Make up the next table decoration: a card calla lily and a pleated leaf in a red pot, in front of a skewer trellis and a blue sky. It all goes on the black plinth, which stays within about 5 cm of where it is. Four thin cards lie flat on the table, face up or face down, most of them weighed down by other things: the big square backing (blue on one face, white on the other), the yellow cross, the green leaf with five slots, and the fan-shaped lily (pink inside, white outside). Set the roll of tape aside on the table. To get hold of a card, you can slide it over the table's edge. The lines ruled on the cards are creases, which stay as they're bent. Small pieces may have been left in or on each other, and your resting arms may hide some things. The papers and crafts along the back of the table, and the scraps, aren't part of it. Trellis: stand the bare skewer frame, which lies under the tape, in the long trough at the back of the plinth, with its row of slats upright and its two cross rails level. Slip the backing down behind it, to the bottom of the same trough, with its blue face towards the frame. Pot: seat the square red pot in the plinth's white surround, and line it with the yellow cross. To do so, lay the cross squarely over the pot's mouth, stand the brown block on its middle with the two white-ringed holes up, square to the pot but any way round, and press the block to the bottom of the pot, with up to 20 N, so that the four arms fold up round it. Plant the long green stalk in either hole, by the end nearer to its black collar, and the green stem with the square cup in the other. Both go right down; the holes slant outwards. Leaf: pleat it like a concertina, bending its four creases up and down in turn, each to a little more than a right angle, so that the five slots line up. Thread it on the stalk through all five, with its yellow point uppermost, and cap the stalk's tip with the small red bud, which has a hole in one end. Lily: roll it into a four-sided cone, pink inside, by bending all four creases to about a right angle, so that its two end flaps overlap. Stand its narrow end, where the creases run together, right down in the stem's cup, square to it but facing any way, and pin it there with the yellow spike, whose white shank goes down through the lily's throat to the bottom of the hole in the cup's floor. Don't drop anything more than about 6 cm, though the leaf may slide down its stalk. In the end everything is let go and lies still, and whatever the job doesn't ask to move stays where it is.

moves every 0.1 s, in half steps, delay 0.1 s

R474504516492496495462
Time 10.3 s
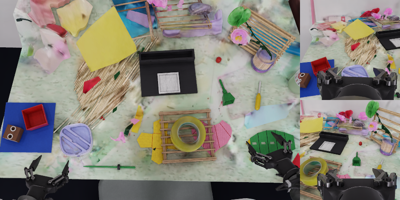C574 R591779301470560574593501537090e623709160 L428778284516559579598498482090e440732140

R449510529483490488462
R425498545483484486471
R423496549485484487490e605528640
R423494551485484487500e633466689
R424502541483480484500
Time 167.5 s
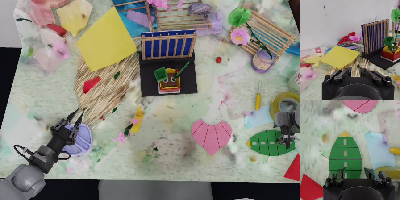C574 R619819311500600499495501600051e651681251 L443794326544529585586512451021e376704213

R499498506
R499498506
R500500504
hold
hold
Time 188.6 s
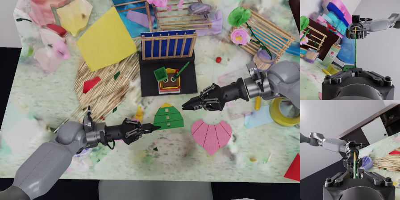C574 R528761320407529477495550586013e635678279 L513780309599492512506448415002e398743233

L504502496
L504500496
L504498496
L502498496
hold
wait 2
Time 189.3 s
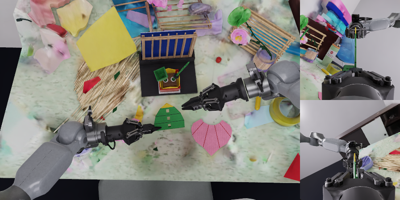C574 R528761320407530477495550586013e635677279 L513780308599492512506448415002e398744233

hold
R486504497
R474506494
R471506489
R482504494
R486504495
R486504497
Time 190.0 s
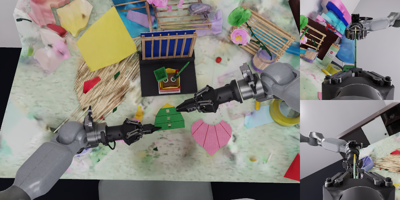C574 R523763319407530477495550586013e634678281 L513780308599492511506448415002e398744233

R484502495
R486502497
R486502497
R486504497
R488502497
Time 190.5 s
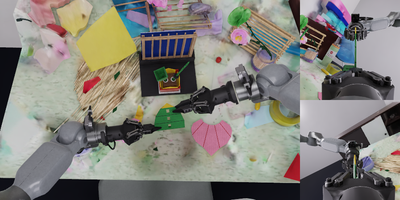C574 R520764318407530477495550586013e633678282 L513780308599492511506448415002e398743233

R492502497500500500487
R496500498500500500487
R498498498500500502493
hold
hold
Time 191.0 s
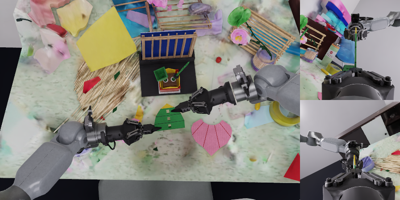C574 R519764318407530477495550586002e632678282 L513780308599492511505448415002e398743233

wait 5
R501496490
R502492480
R502492474
R503496472
R503502472
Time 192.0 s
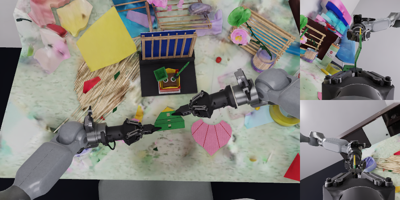C574 R519763314407529477495550587001e634678280 L513780308599492511505448414002e398743233

R503504472
R502510474
R502514474
R504520474
R504524474
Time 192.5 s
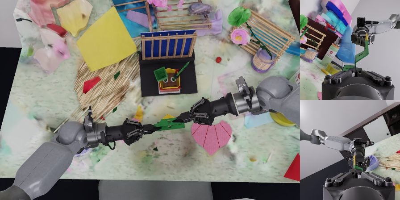C574 R520764309407529478495549587001e637679277 L513780308599492511505448415002e398743233

R504528480
R504530482
R503522488
R503514494
R500508496498500496514
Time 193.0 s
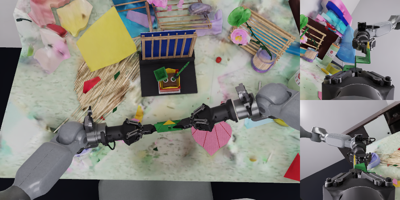C574 R521768306407529478495550587001e637680277 L513780308599492511506448415002e398743233

R500508496498500496508
R500506496500500498505
R502506500
R502504502
hold
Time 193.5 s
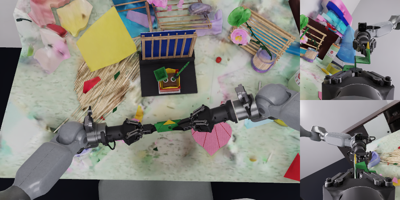C574 R521769305407530478495550586008e637680277 L513780308599492512506448415002e398743233

R514498503
R526494506
R529490511
R517494508
R514494505
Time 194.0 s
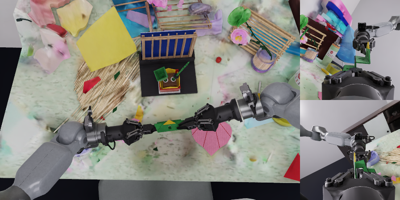C574 R525768306407530478495550586008e639680275 L513780308599492511506448415002e398743233

R514496503
R516494505
R516496505
R516496505
R516496505
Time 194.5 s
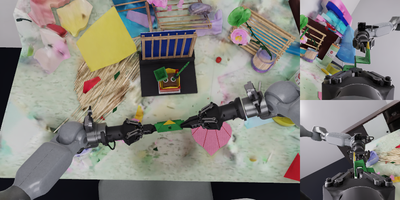C574 R527767307407530478495550586008e640680273 L513780308599492511506448415002e398743233

R512496503
R506498503
hold
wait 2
R532500505500506498500 L510488519498490502498
R562500508501512494500 L519474536496480504498
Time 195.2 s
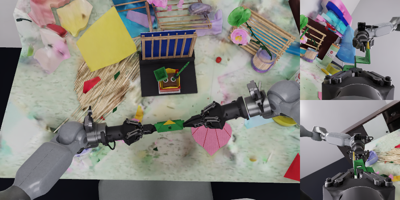C574 R530767307407530478496550587008e641680271 L514780309599492513507448415002e398743233

R575498511501518494500 L521464538496478504498
R549494509500512498500 L514476521496486502498
R549494509500512498500 L514478523496486502498
R563498510501514494500 L517478536495480506498
R575496513500518496500 L521466538496478504498
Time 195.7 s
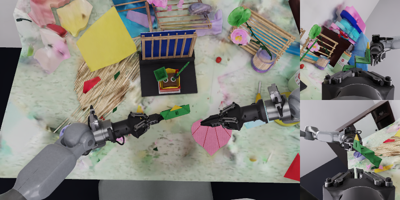C574 R547768309408537489509550586008e649682255 L519772320595497532525446420002e397743231

R549492511502512498500 L514474521496486502498
R549494513502512498500 L514480521496484502498e507512489
R561496512502514496500 L517478536496478504498e511516489
R573496517502518496500 L525468536496478504498
R549492515502514498500 L518476522498486502498
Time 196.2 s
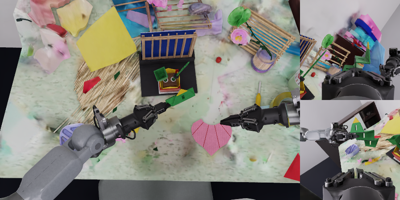C574 R562768310409541499521550584008e654691236 L523766329587501549540444428002e399745229

R551492515502514498500 L518480522496486502498
R563494512502514496500 L519486534494480503498
R575496515503518494500 L525476536496478502498
R551496513502514498500 L516486524498486502498
R549496511502514498500 L516490524496486502498
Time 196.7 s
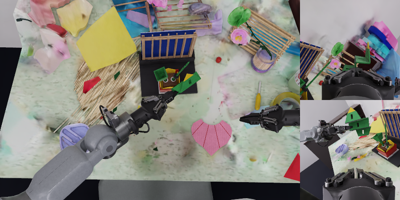C574 R575767313411545508532548582008e654700222 L527761336580503560551443436002e403749231

R564500508501514494500 L517494538496478504498e538532506
R575498511503516494500e494508457 L527486537496478504498e549540511
R552498507502512496500e498498474 L518494522496486502498
R522502500 L519494534496480502498
R504502498 L521500552493470505498
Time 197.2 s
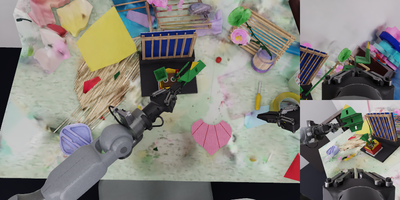C574 R588767315414548518541545579008e653703214 L531759344568508573562442448002e412756234

L525494534496480502498
L519498530496482504498
L515504536495480506498
L523498528498484502498
Re503486506 L514504525496486504498
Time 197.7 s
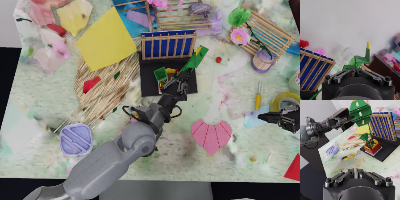C574 R588767314414548518542545579008e653702214 L536757354552512584573442463002e425762239

Re503486506 L508506517496490504498
R500504498 L507506513500494502498e524510502
L503516510500494502498
L501518508498494502498
L499516508498494502498
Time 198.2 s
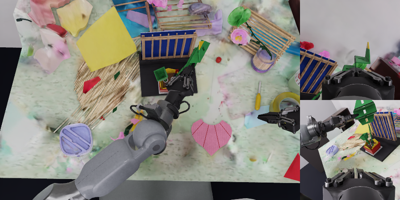C574 R588767314414548518542545579008e654701214 L538758358546514588576442470002e432765241

L499516508498494502498
L501518506498494502498
L501518506
L502514502e499496510
L500510500e495496510
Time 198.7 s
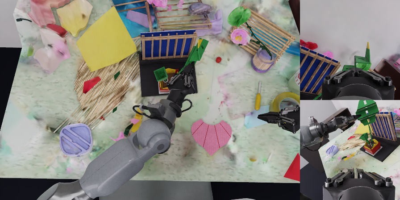C574 R588767314414548518542545579008e654701214 L538760360542514590577442473002e435766242

L500506500
L498506500
L496506500
L498506500
hold
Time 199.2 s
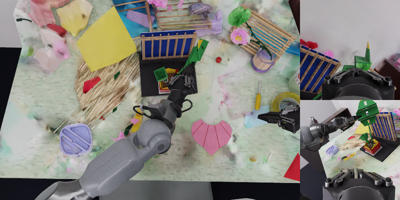C574 R588767314414548518542545579008e654701214 L538761360542515590577442473002e434765242

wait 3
L498504498
L496506496
L495512493
L497516494
L496520496
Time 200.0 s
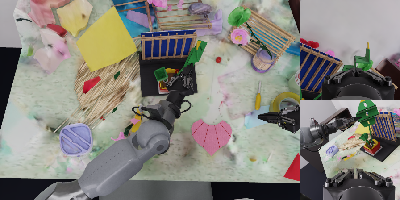C574 R588767314414548518542545579008e654701214 L537763360541515590578443474002e433765242

L494520497
L494522497
L496522498
L496524498
L494526497
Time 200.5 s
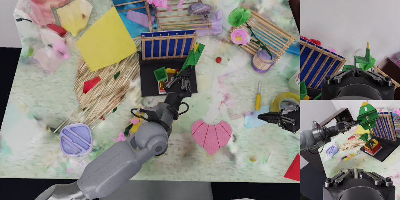C574 R588767314414548518542545579008e654701214 L536767359542515590577442474002e432765240

L494526497
L494528495
L494528495
L492530497
L492530497
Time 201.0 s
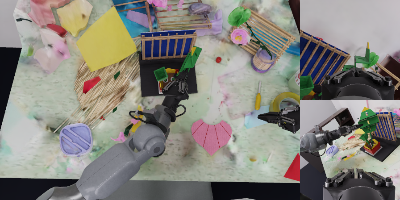C574 R588767314414548518542545579008e654701214 L534773359542515590577442474002e431765238

L492530497
L494530495
L494530497
L494530497
L492530497
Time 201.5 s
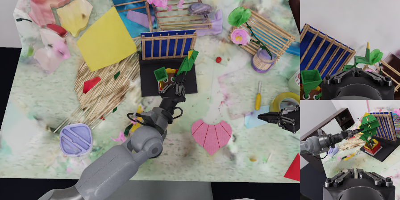C574 R588767314414548518542545579008e654701214 L532780359542515590577442474002e431766236

L492530495
L492530495
L494528495
L494528497
L494528497
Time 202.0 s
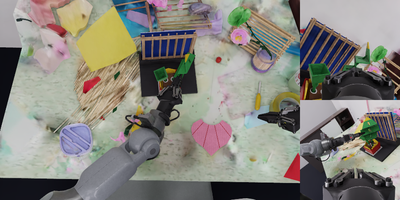C574 R588767314414548518542545579008e654701214 L531786359541515590577442474002e430766235

L494524497
L496520496
L498512496
L498512496
L498510498
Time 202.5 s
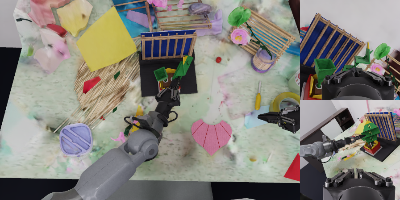C574 R588767314414548518542545579008e654701214 L529790359541515590578443474002e430766234

L498514498
L498514496
L498512496
L500508496
L500504498
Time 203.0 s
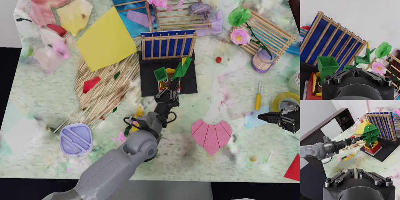C574 R588767314414548518542545579008e654701214 L529792359541515590578443474002e430766234

L502502496
L502502496
L502502496
hold
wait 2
L500500500500500502514
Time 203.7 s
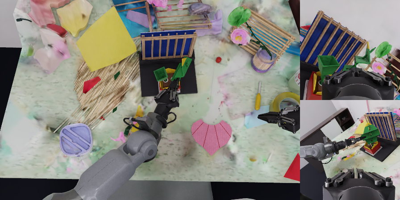C574 R588767314414548518542545579008e654701214 L529793358542515590578443474002e430766233

L500500500500500502508
L500500500500500500505
hold
hold
hold
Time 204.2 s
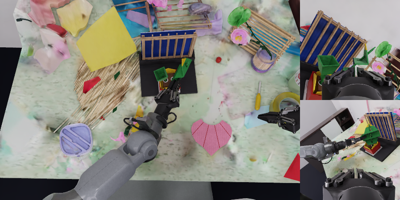C574 R588767314414548518542545579008e654701214 L529793358542515590578443473009e429766233

L493498487
L486494475
L485494464
L487492465
L494496477
L494496481
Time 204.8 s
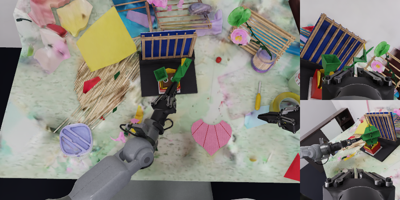C574 R588767314414548518542545579008e654701214 L526792352542515590578443473009e426765229

L492496479
L490498477
L494498481
L493496485
L495498487
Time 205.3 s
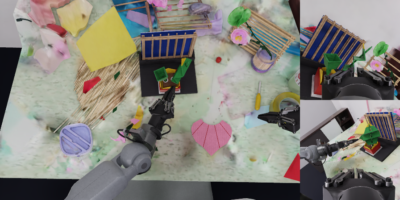C574 R588767314414548518542545579008e654701214 L524791348542515590578443473009e423765225

L495498487e500502482
L495498487e500502482
L495498489
L497496494
L496498498
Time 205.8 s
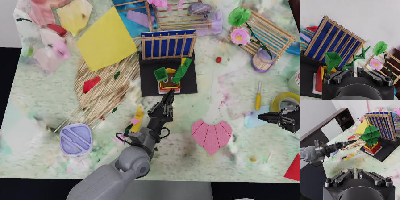C574 R588767314414548518542545579008e654701214 L523791345542515590578443473009e422765223

hold
hold
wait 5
R494516522499508494527 L472500493500502504500
R490532545497514488527 L443500487499506506500
R481538550497516488520 L425502485497506508500
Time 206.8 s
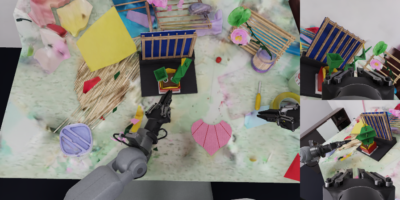C574 R589770318417551522547544576022e654700215 L519791344543516589578444472009e419763221

R485524531497508492505 L455498490499504506500
R485524529497508492500 L459496488500504504500e470480477
R488532547497514488500 L445500483497506506500e461472470
R481538548497516486500 L423504485497506508500
R483524529499508492500 L455498492500504504500
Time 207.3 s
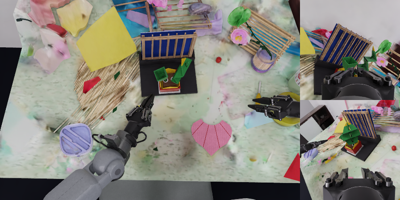C574 R586779331427560533563539567034e655697223 L502791340546520586580449469009e405754215

R483526529497508492500 L455500490497504506500
R488536545497514488500 L445500483497506506500
R481538548497514486500 L423502487499504510500
R483524529497508490500 L455500490497504506500
R483528529497508490500 L457500490498504504500e478474480
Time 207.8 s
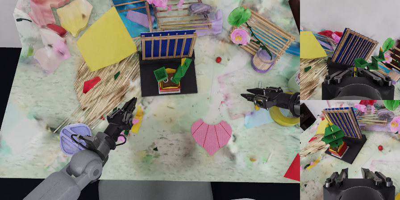C574 R584786341436566539573535559034e655692234 L489791337548523584582453466009e396744211

R486538543495514487500 L445498485499506506500e474464476
R482544545496514484500 L423504485497504508500
R485530527497506488500 L453502490497504506500
R482532524495506489500 L455502490497504506500
R486540541495514487500 L443502485497506506500
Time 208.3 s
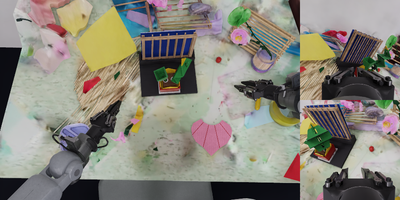C574 R581794352450574545583528548034e651684251 L476791333552527581582456462009e388734207

R481544548497514484500e466488587 L423504485499506508500
R485530529497506490500e477498554 L451504491499502506500
R483530529497508492500 L451506491497502506500
R490538543497516488500 L441502486497504506500
R479542550497514486500 L421504487497504510500e482454482
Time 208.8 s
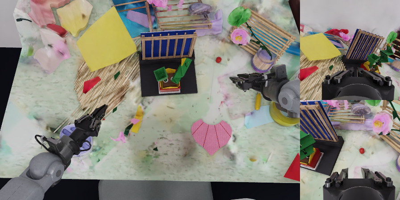C574 R579802363464579549592519535034e644682267 L461791330554530579582461459009e383723205

R481530530497506490500 L449504491497504506500e491476485
R483530533497508490500 L449504491497504506500
R488536545497516488500 L437504486497504506500
R479538548497514486500 L427504487499504508500
R481530532497508490500 L449504491499502506500
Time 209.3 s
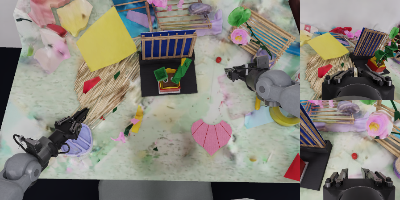C574 R577809373478583551596511524034e634683281 L448791327556534576582465455009e379714202

R483524529499506492500 L474504498
R489522529499508492500 L494502499
R488520525499506494500
R488518521499504494500
R494516518499504494500
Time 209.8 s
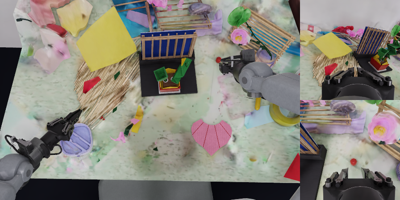C574 R574815380488585551599504516034e624686291 L443791326555535575583466455009e378711202

R493512513498504496500
R495508510
R495508508500502498500
R497508508500504498500
R495508508
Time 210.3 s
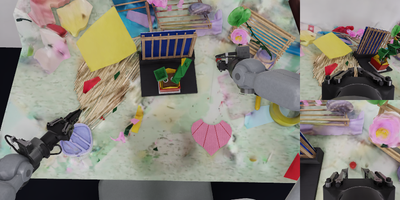C574 R573818383492586551599501513034e620688295 L443791326555535576583466455009e378711202

R495508510498502498500
R497506506
hold
hold
hold
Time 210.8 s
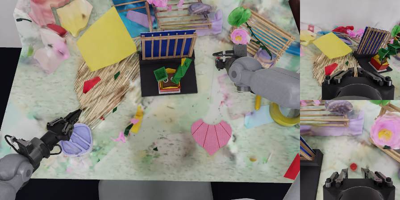C574 R573818384493586550599501512034e617690296 L443791326555535576583466455009e378711202

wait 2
R497512508
R497524514
R493528513
R493522511
R493512509
R495510508
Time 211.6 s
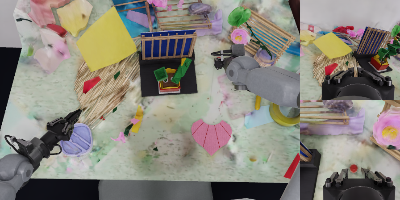C574 R572823387494586550599500512034e614693298 L443791326555535576583466455009e378711202

R495510508
R497512506
R495510508
R497512508
R495510508
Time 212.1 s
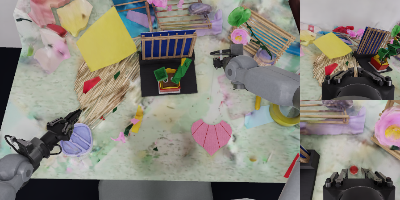C574 R572826389494586550599500512034e613694299 L443791326555535576583466455009e378711202

R498506504500498500473
R496502502500498500473
R498500500500500500481
R498500500500500500487
R500500500500500500487
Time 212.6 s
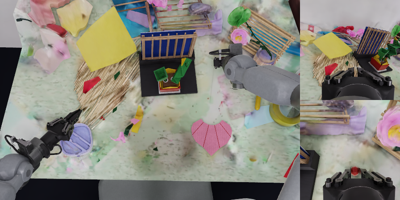C574 R572827389494586550599500512022e612694299 L443791326555535576583466455009e378711202

R500500500500500500487
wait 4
R494456495500498500490
R491410493502496502490
R471384487503486508490
R456390474503478512490
R447400461503476514490
R448402459503476516490
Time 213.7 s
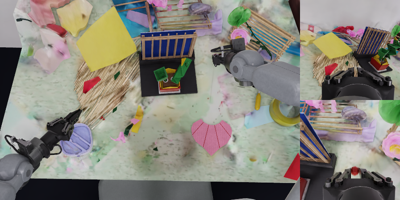C574 R564807384483586549597505525022e620683294 L443791326555535576583466455009e378711202

R446400459503476516490
R447400461503476514490
R443400461503474514490
R443400461504474516490e538478455
R445398463504476516490e534480457
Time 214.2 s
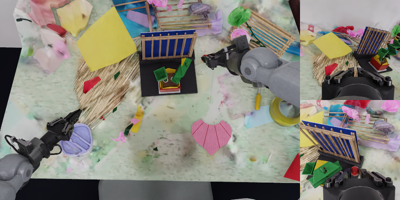C574 R549784372461582543587517547022e630674284 L443791326555535576583466455009e378711202

R445398461503476516490
R460436478503484510490
R480476494502494504490
R489500493500498502490
R487502493500496502490
